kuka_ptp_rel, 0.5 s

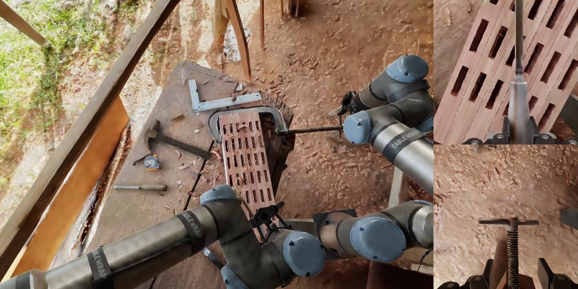R joints -81 -83 -129 -58 90 102, 398 -471 117, 0 0 -100, -100 5 0, 50. L joints -162 -98 -112 -61 90 -96, 29 -112 128, 0 1 -100, 41 -91 -1, 22. Camera 113 40 897, 30 -4 -95, -13 -99 0

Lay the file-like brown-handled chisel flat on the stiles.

R: GRIP(50.3)
L: PTP_REL {A1 0.02, A2 -0.33, A3 -0.36, A4 0.70, A5 0.00, A6 0.00}
L: GRIP(0.2)
